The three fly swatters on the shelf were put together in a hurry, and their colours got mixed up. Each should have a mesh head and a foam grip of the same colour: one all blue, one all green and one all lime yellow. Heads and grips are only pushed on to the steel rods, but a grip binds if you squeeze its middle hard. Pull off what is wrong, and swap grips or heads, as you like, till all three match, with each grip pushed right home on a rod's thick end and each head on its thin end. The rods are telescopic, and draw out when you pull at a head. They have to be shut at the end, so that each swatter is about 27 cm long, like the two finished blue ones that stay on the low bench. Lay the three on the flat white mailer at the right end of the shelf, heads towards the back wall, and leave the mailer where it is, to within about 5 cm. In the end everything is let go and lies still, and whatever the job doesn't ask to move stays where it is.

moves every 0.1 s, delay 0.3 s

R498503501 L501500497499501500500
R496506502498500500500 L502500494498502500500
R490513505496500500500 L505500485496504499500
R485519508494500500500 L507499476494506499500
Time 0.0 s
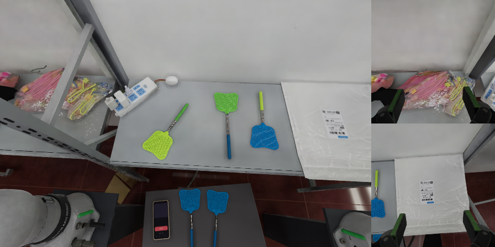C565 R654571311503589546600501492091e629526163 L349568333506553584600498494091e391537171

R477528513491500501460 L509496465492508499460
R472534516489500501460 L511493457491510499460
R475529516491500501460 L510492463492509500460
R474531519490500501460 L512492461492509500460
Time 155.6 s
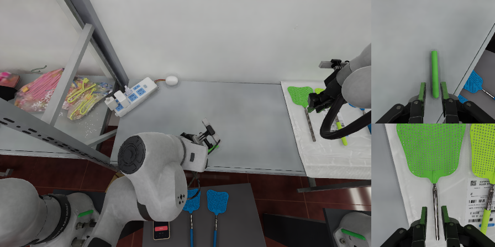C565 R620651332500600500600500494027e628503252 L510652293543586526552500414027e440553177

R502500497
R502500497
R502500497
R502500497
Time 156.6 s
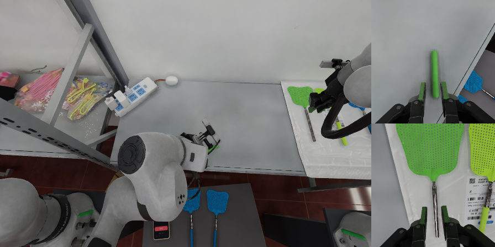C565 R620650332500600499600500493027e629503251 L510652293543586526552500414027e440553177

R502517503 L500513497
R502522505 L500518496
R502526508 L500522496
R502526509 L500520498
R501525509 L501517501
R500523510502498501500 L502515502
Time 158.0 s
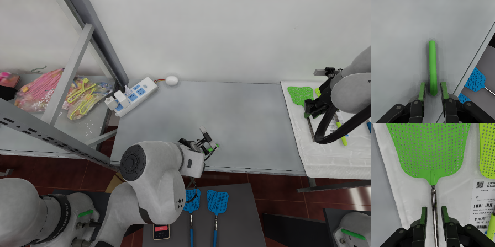C565 R621659330500600498600499494027e625506258 L509660291543587526551501414027e441558175

R501510511 L506508502
R501509511 L506507502
R501509510 L506507502
R501510510 L506507502
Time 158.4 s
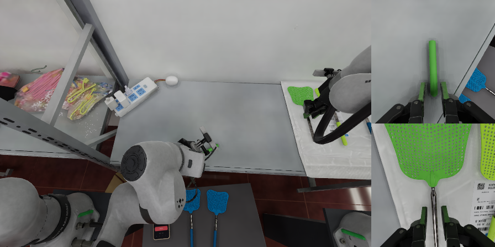C565 R621660330500600498600499494027e625506259 L509660291543587526551501414027e441558175

R501510510 L506507502
R501510510 L506507502
R501509510 L505506502
R501509510 L504504502
R502509509 L502502501
R501508508
R501507507
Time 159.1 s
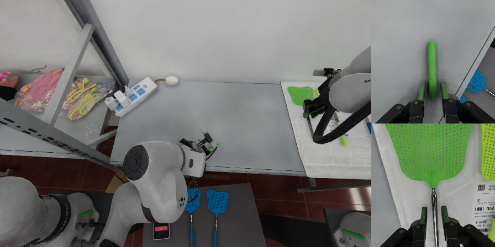C565 R621660331500600498600500494027e625506259 L510662291543587526551500414027e442559176

R501506507
R501506507
R501505507
R501506506
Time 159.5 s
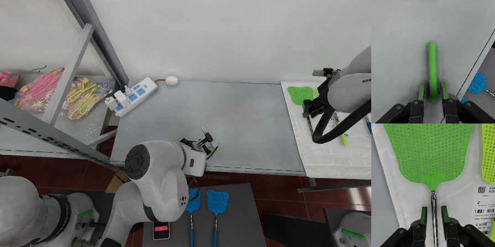C565 R621661331500600498600500495027e625507260 L510662291543587526552500414027e443559176

R500506506
R500506506
R500506506
R501506506
R501506506
R501505505
R501504505
R500503505
R500503504
R500503504
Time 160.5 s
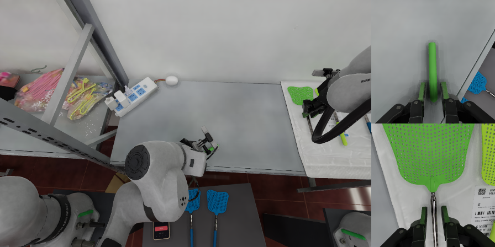C565 R621661332500600499600500495027e625507260 L510662292543586526552500414027e443559176

R500503504
R501503504
R501503504
R501505504
R500506504
R500506504
R500505504
R501504504
R501504504
R501503504
R501503504
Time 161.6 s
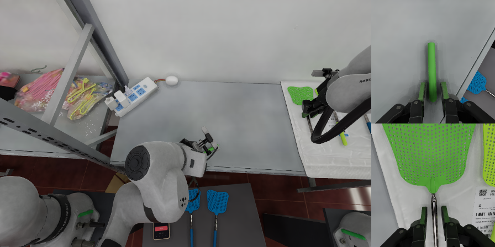C565 R621662332500600499600500495027e624507261 L510662291543586526551500414027e443559176

R500503504
R500503504
R500503504
R500503504
R500503504
R501503503
R501503502
R501502501
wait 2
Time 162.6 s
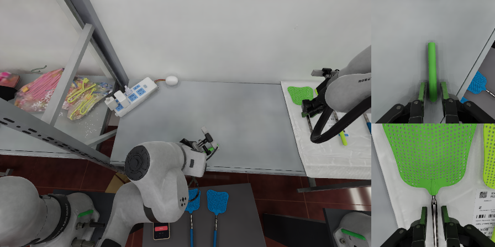C565 R621662333500600500600500495027e624508262 L510662291543586526552500414027e443559176

hold
R500501500500500500473 L501500500499500500473
R500501500500500500473 L501500500499500500473
R500501500500500499476 L500500500499500500476
R500501499500500499486 L501500500499500500487
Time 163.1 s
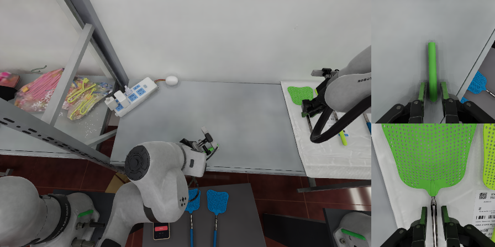C565 R621663333500600500600500495026e624508262 L510662291543586526552500414026e443559176

R499501499500500499492 L500500500499500500488
R499501499500500499492 L501500500499500500488
R499501499500500499492 L501500500499500500488
hold
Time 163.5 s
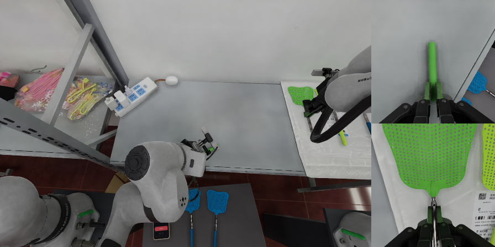C565 R621662333500600500600500495009e624508262 L510662291543586526552500414012e443559176

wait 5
R501496499 L501501500
R501490499
R500478498
R499466498500502501492
